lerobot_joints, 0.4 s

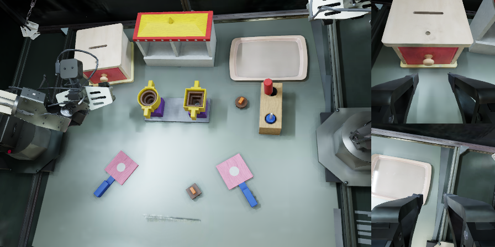R joints -66 -36 36 -7 65 18, 244 -377 222, 42 7 -90, 16 -99 0, 26. L joints -4 -6 49 54 67 -132, 145 233 96, 75 4 -66, 9 -99 4, 44. Camera -241 -192 854, 33 20 -92, 7 -98 -18
{"right_j1.pos": -65.9, "right_j2.pos": -36.1, "right_j3.pos": 36.3, "right_j4.pos": -6.7, "right_j5.pos": 64.6, "right_j6.pos": 17.7, "right_grip.pos": 41, "left_j1.pos": -3.6, "left_j2.pos": -5.6, "left_j3.pos": 48.9, "left_j4.pos": 53.9, "left_j5.pos": 66.7, "left_j6.pos": -131.7, "left_grip.pos": 69}

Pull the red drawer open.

{"right_j1.pos": -65.9, "right_j2.pos": -36.1, "right_j3.pos": 36.3, "right_j4.pos": -6.7, "right_j5.pos": 64.6, "right_j6.pos": 17.7, "right_grip.pos": 41, "left_j1.pos": -1.8, "left_j2.pos": -3.2, "left_j3.pos": 50.3, "left_j4.pos": 56.0, "left_j5.pos": 65.2, "left_j6.pos": -132.6, "left_grip.pos": 70}
